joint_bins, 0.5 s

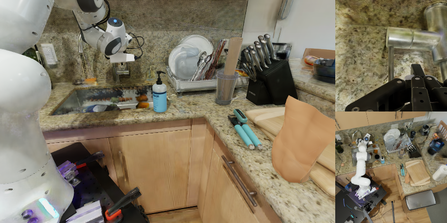R joints 30 41 18 -89 23 173 -43, 621 596 293, 36 62 -70, -86 51 0, 0. Camera 39 -431 515, 62 63 -46, 71 -70 -1

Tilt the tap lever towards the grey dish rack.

128 128 128 128 128 128 128 0
